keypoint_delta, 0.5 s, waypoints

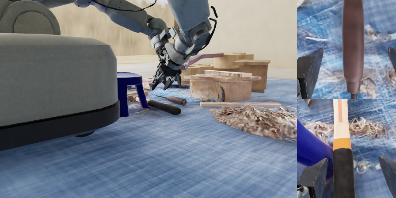R 42 167 1102, -38 76 52, 86 9 51, 54. L 108 171 1190, 23 84 -48, -90 0 -44, 65. Camera 245, 0 19 98, 100 0 0

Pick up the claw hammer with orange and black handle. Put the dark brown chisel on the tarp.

R496518488506499508496493503 L502516499505500502497499498
